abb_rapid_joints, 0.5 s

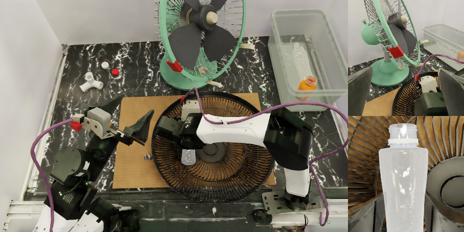R joints 62 110 78 -46 32 68, 239 8 52, 57 -9 -82, -16 -99 0, 46. L joints -38 26 40 3 0 -1, 199 150 377, 76 -59 27, -61 -79 0, 87. Camera -171 63 942, 50 -1 -86, -11 -99 -5
T_ROB_R: MoveAbsJ [62.2,109.8,78.2,-45.5,32.4,67.5], vmax, fine, tool0;
T_ROB_R: g_MoveTo 45.8;
T_ROB_L: MoveAbsJ [-38.2,26.2,39.7,2.5,0.1,-0.6], vmax, fine, tool0;
T_ROB_L: g_MoveTo 86.6;

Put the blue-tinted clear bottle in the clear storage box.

T_ROB_R: MoveAbsJ [62.4,107.9,83.4,-52.5,32.8,67.6], vmax, fine, tool0;
T_ROB_R: g_MoveTo 1.1;
